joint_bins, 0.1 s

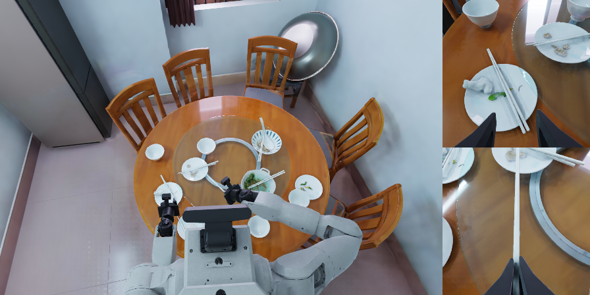R joints -35 -53 69 119 -72 -38 -27, 481 -57 177, 49 45 -75, 65 -76 -3, 5. L joints -27 4 1 -125 7 39 -5, 455 241 167, 86 4 -52, 4 -100 0, 37. Camera -82 3 1459, 56 -3 -83, -6 -100 0

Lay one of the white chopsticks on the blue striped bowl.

126 127 129 126 128 130 129 0 129 128 127 128 128 130 128 107
